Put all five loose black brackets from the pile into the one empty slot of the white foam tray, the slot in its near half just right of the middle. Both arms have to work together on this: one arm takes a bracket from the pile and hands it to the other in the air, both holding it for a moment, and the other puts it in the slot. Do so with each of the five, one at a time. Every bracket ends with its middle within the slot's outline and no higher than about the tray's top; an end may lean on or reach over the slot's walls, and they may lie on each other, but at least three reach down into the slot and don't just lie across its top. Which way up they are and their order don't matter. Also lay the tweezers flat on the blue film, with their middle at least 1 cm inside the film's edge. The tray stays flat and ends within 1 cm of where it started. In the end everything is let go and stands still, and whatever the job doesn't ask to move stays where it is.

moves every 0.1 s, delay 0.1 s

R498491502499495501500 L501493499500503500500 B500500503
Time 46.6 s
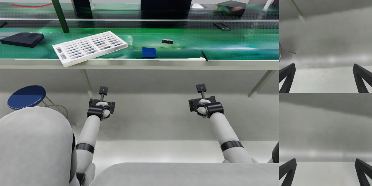C546 R589656384518566573597475498089e575603268 L447660384490567574598519497089e455604267

R497483503499490501500 L504484499500505499500
R495471506499486502491 L505476498499508498494
R494466507498483502491 L507474496498510498494
R494464507498482502490 L506469495498512499491
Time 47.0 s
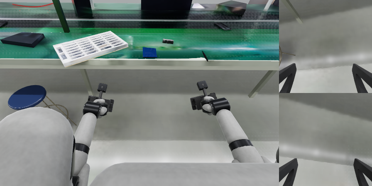C546 R588649385506569573597478514083e582600267 L448653383496568573598518489085e450603265

R495464507498482501495 L507467494498513498494
R494465506498482502492 L507464493498514498491
R493465506498482502495 L506461494498514498494
R495465507498482502492 L503460494498514499492
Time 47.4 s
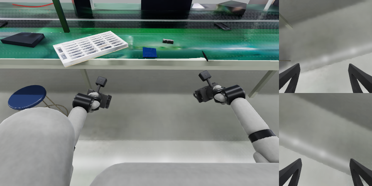C546 R585636387484571568590482539072e593591269 L451640380512571570595514470073e440599263

R493464507498482502495 L504458496499514499495
R494463508499482502492 L504458495499514498491
R494465507499482502495 L505458494498514498494
R495468506498483502492 L504458495498514499491
